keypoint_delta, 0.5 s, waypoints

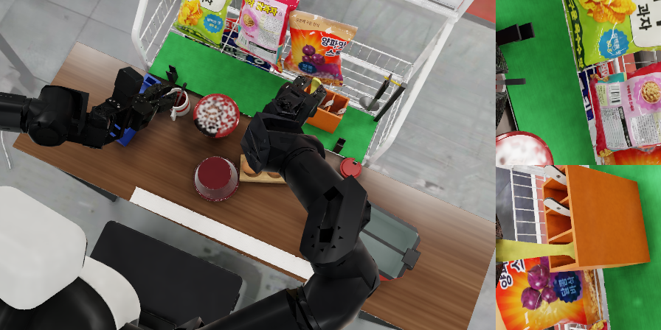R 159 1022 441, 41 68 61, -83 0 56, 21. L -189 1113 461, 49 64 59, 78 -1 -63, 15. Camera 1249, 0 97 24, 100 0 0

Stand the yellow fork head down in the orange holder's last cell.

R500531502490500508512499493 L500500500504500497497500503
